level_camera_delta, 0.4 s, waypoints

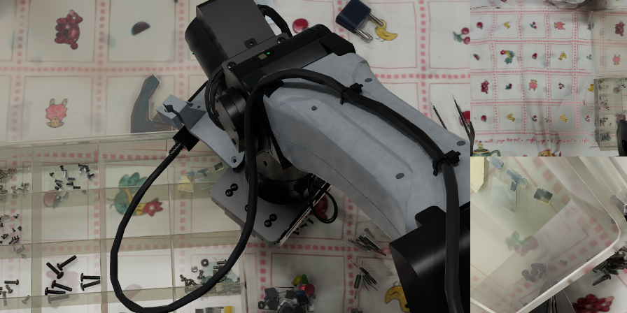R 34 812 256, 0 100 0, 64 0 77, 3. L -340 531 248, -3 89 45, 100 2 4, 98. Camera 825, 0 94 35, 100 0 0

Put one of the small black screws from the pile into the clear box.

R496435508498500499498 L500500500500500500500
